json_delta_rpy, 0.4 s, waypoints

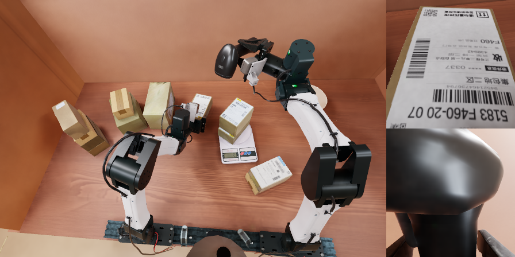R 532 -65 389, 54 84 7, 20 -20 96, 55. L 491 97 67, 83 -26 -48, -29 -96 2, 84. Camera -3 3 822, 49 12 -86, 7 -99 -9

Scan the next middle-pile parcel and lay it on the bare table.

{"right": {"position": {"x": -0.2, "y": 0.0, "z": 1.9}, "rotation": {"roll": 0.3, "pitch": 0.1, "yaw": -0.1}, "grip": 0.17}, "left": {"position": {"x": 2.8, "y": 4.3, "z": -27.7}, "rotation": {"roll": 2.0, "pitch": 0.7, "yaw": 1.0}, "grip": 0.70}}
